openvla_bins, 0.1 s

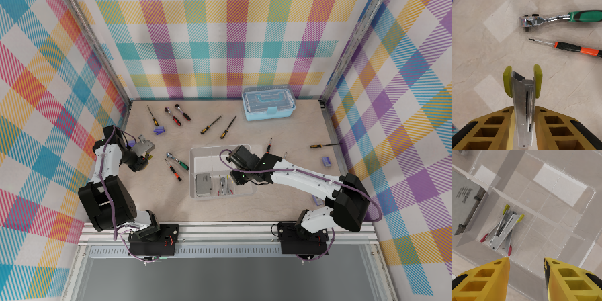R 53 98 890, -28 17 94, 81 -48 33, 33. L -363 51 940, 17 24 96, 77 57 -28, 17. Camera 950, -1 -51 -86

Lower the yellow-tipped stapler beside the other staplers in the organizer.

133 122 127 140 109 121 93 146 123 124 136 145 130 11
